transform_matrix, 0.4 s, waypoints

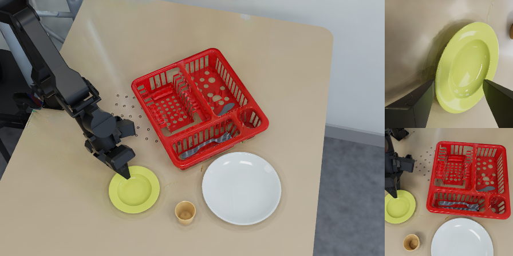R 240 -206 37, 46 -39 -80, 60 -52 61, 51. Camera 490 -685 1133, -8 50 -86, 99 15 0
matrix: 0.650 0.603 0.462 0.240 0.760 -0.518 -0.393 -0.206 0.003 0.606 -0.795 0.037; gripper: 0.051

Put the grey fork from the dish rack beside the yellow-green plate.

matrix: 0.649 0.603 0.464 0.224 0.761 -0.516 -0.393 -0.192 0.003 0.608 -0.794 0.068; gripper: 0.048
